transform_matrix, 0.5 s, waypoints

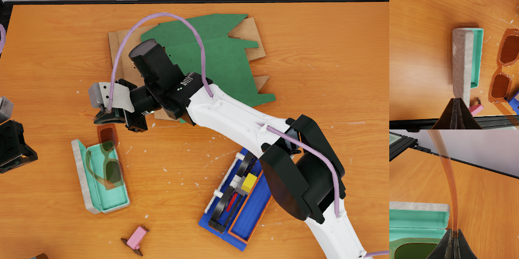R 322 205 139, -18 89 -42, 96 25 12, 3. L 229 315 180, 17 -33 -93, 30 -88 37, 0. Camera -7 -6 850, 40 2 -92, 0 -100 -2
right matrix: -0.212 0.960 -0.183 0.322 0.379 0.254 0.890 0.205 0.901 0.119 -0.418 0.139; gripper: 0.003
left matrix: 0.937 0.304 0.174 0.229 0.346 -0.878 -0.330 0.315 0.053 0.370 -0.928 0.180; gripper: 0.000

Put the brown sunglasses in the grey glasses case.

right matrix: -0.249 0.934 -0.257 0.313 0.323 0.330 0.887 0.216 0.913 0.138 -0.384 0.141; gripper: 0.000
left matrix: 0.936 0.305 0.174 0.229 0.347 -0.878 -0.330 0.315 0.053 0.369 -0.928 0.180
